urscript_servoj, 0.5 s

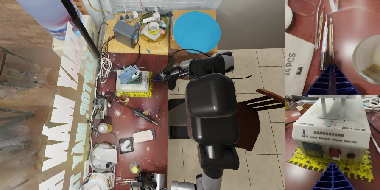R joints 45 -27 3 -110 36 -16 -37, 221 -312 53, 89 15 -42, 17 -99 0, 0. L joints 4 47 -4 -92 31 46 79, 368 465 2, 54 13 -83, 3 -99 -14, 8. Camera 322 78 1220, 0 -22 -98, -100 2 0
servoj([0.7923, -0.4654, 0.0555, -1.9157, 0.6203, -0.2706, -0.6381]) # right
rq_move(255) # right
servoj([0.0633, 0.8124, -0.0670, -1.6096, 0.5491, 0.8034, 1.3857]) # left
rq_move(235) # left

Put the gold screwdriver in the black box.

servoj([0.1445, 0.9675, 0.0700, -1.9342, 0.6731, 1.0486, 1.3015]) # left
rq_move(255) # left
